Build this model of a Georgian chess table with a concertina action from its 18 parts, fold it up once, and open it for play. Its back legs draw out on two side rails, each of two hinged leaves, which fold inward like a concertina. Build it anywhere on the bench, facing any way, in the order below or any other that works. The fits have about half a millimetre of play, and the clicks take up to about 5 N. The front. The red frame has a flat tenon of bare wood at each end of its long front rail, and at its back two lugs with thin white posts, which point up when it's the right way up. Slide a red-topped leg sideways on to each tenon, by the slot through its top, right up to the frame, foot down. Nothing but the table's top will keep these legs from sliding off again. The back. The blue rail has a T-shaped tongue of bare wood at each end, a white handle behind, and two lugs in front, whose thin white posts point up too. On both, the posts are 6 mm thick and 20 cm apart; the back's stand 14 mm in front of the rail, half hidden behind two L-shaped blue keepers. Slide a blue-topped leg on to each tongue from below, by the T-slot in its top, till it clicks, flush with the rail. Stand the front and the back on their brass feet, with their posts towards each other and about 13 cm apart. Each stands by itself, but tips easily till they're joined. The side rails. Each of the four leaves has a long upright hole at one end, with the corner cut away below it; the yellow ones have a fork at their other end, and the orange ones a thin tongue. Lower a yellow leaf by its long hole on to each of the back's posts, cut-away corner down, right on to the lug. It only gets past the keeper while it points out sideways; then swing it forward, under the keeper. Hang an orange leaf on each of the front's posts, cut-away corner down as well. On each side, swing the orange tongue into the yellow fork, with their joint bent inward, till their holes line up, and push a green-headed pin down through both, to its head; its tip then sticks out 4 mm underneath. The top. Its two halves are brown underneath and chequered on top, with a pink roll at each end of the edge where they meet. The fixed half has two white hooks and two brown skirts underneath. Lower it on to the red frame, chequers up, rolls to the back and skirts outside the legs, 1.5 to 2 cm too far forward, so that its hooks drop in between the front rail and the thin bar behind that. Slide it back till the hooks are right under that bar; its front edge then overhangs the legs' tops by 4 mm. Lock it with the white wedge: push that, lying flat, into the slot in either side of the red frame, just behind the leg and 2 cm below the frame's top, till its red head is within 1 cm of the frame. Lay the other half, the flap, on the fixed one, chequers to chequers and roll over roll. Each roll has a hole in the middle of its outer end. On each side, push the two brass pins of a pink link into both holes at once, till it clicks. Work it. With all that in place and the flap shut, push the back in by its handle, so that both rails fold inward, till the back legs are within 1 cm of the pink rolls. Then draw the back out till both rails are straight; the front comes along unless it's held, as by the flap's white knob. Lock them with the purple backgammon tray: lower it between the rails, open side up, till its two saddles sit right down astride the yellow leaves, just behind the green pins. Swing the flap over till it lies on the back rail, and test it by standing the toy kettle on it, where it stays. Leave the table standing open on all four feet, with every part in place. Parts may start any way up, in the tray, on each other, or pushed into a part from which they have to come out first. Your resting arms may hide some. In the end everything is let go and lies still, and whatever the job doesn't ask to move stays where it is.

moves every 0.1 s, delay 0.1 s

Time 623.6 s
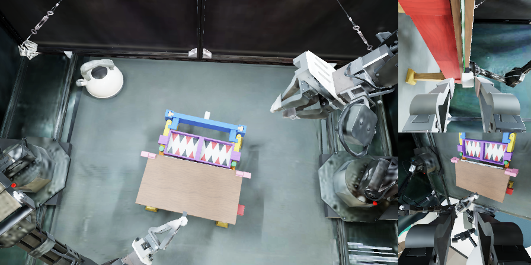C569 R539627311437576485578560480022 L495695269583502555501400502028

L507501502
L505501500
L503501499
L503501498499500500472
L503501497499500500472
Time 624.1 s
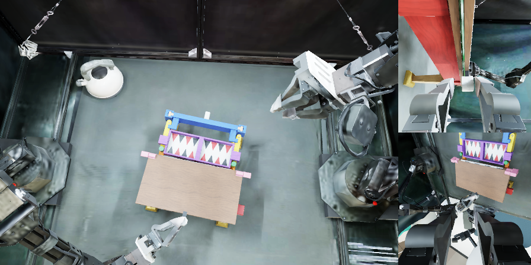C569 R539627311437576485578560480022 L496695270583502555501400502022

L502501498499500500484
L501502499500500500485
L501502499500500501485
L500503499
L500502499
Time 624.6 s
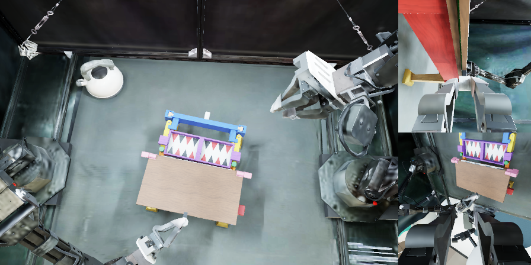C569 R539627311437576485578560480022 L497695270583502556500400503016

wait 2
L500493501494500501490
L500485502487500502490
L500478503482501503490
L499474504480501503490
L499475506480501503490
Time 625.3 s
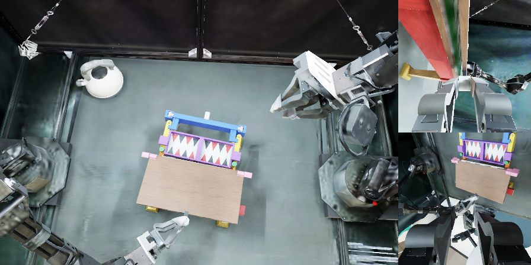C569 R539627311437576485578560480022 L497691270583513555504402517016

L499475507481500503490
L499475508481500503490
L499476509481501503490
L500476511481500503490
L500477512481500503490
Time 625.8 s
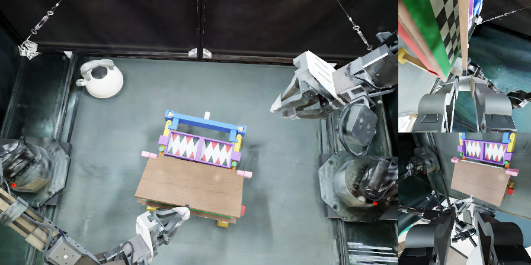C569 R539627311437576485578560480022 L498681273581533548510411544016

L501476513480500503490
L502477514480500503490
L502477515479500502490
L502479515480500502490
L503480516480500502490
